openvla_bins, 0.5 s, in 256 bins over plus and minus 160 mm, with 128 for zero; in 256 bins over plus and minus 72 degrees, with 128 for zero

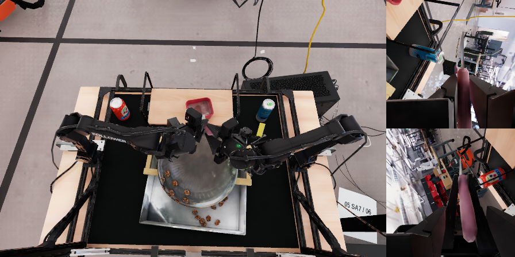R 55 6 786, -66 -56 50, -8 72 69, 38. L 41 -21 813, 65 -48 59, 11 -71 -70, 10. Camera 1026, -1 -41 -91

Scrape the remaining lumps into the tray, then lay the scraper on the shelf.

136 131 114 128 128 128 160 122 128 117 128 128 128 0
